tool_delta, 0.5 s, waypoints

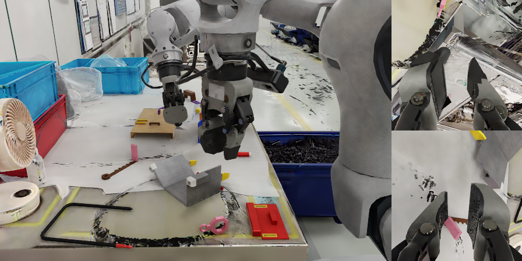R -46 303 801, 17 85 -49, -5 -49 -87, 19. L 46 224 472, 1 100 -1, 62 -1 -78, 15. Camera 400, 0 38 93, 100 0 0

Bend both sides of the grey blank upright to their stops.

R492505544438499530501 L500500500500500500501
